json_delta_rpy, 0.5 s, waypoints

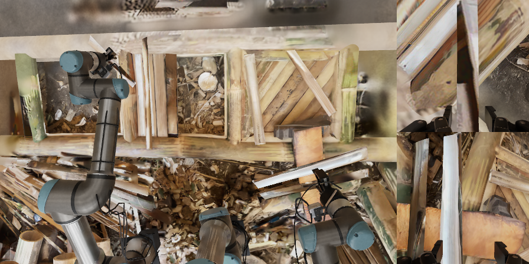R 248 -605 295, 34 11 -94, 93 10 35, 72. L 890 147 153, 12 -4 -99, -51 86 -10, 49. Camera 586 -403 1446, -7 17 -98, -21 -97 -15

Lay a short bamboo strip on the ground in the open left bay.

{"right": {"position": {"x": 0.0, "y": -0.1, "z": 0.1}}, "left": {"position": {"x": -0.7, "y": 1.4, "z": -4.3}, "rotation": {"roll": -0.1, "pitch": -0.1, "yaw": 0.0}, "grip": 0.00}}
